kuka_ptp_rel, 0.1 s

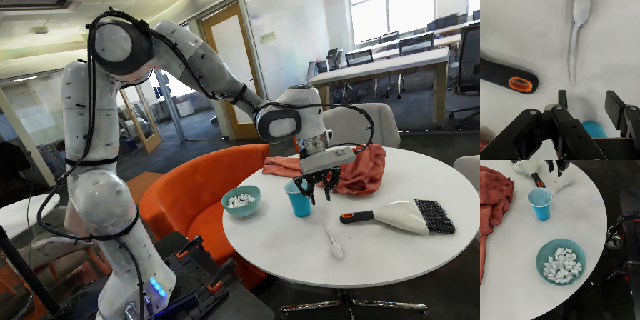R joints 1 21 -27 -125 16 142 -93, 500 -250 128, 0 0 -100, -81 59 0, 43. Camera -31 -667 570, 53 77 -35, 73 -63 -27

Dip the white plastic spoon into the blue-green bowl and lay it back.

END
